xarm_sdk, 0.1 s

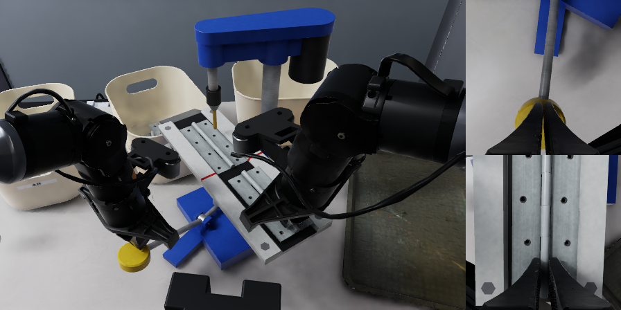R 197 -88 197, 25 11 -96, 47 -88 2, 7. L 227 121 122, 10 -8 -99, -60 -80 0, 0. Camera -116 6 597, 73 -5 -68, -7 -100 0
right.set_servo_cartesian([196.6, -87.6, 196.8, 178.7, -16.1, 28.6])
right.set_gripper_position(61)
left.set_servo_cartesian([227.4, 121.0, 122.4, 179.9, -7.2, -37.2])
left.set_gripper_position(0)

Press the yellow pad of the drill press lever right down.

right.set_servo_cartesian([199.8, -82.3, 209.4, 179.6, -18.8, 28.7])
right.set_gripper_position(0)
left.set_servo_cartesian([227.4, 121.2, 122.6, 179.9, -7.3, -37.2])
